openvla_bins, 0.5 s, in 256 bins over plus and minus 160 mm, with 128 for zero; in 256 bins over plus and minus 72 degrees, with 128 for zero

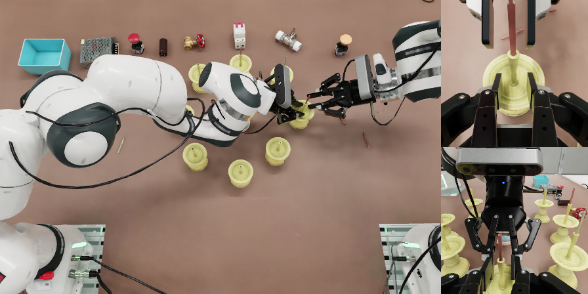R 272 -136 1009, -89 14 44, 0 -95 32, 32. L 244 -116 1053, 81 19 55, 0 95 -33, 31. Camera 1051, -4 -32 -95

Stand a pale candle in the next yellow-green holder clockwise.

128 128 128 128 128 128 91 128 128 128 128 128 128 92
